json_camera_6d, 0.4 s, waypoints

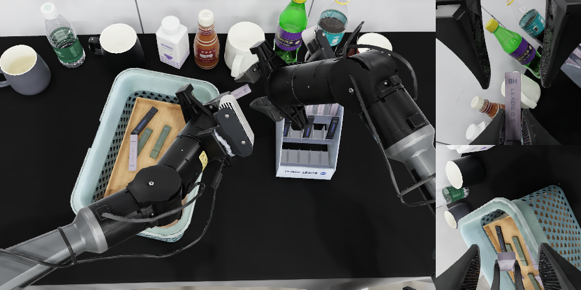R 55 -89 677, -54 -5 84, 50 79 36, 44. L 14 -69 681, 40 -61 68, 48 77 41, 13. Camera 856, 1 -41 -91
{"right": {"position": [0.055, -0.089, 0.677], "rotation": [0.680, -0.613, 0.402, 0.497, 0.789, 0.362], "gripper": 0.044}, "left": {"position": [0.014, -0.069, 0.681], "rotation": [0.777, -0.161, -0.609, 0.483, 0.773, 0.412], "gripper": 0.013}}

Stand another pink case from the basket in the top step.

{"right": {"position": [0.054, -0.088, 0.674], "rotation": [0.677, -0.618, 0.400, 0.495, 0.784, 0.373], "gripper": 0.045}, "left": {"position": [0.013, -0.069, 0.681], "rotation": [0.775, -0.164, -0.610, 0.486, 0.772, 0.410], "gripper": 0.008}}
